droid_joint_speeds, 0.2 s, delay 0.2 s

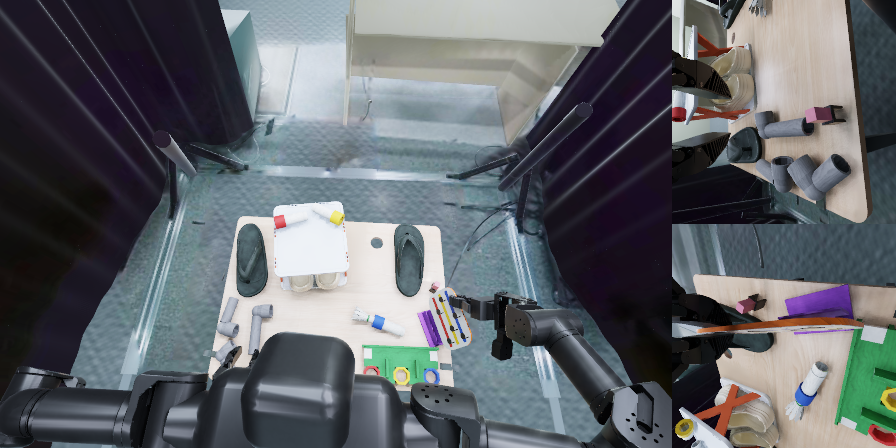R joints -36 -104 62 -112 83 -30 -18, 336 -410 172, 38 45 -81, -26 89 38, 5. L joints -7 92 -100 -160 -143 12 -72, 149 199 174, 71 -9 -70, 12 99 0, 39. Camera 58 -46 1233, 44 1 -90, 5 -100 1

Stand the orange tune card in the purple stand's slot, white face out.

[0.01, 0.01, 0.01, 0.07, 0.13, 0.06, -0.15, 1.00, 0.00, 0.00, 0.00, 0.00, 0.00, 0.00, 0.00, 0.57]
